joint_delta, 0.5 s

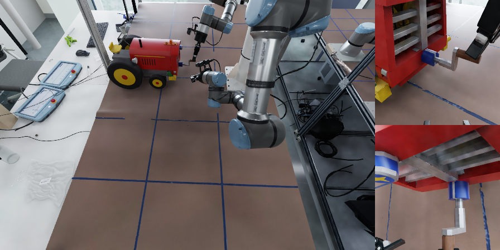R joints 21 -63 106 -54 93 87, 372 -6 172, 29 54 -79, -3 -82 -57, 15. L joints -17 -101 -99 -167 -82 -20, 358 126 135, 41 -71 -58, -87 -50 0, 43. Camera 375 1114 1009, 2 -56 -83, -100 -3 0

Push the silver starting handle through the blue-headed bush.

R510505491504510498485 L500500500500500500501
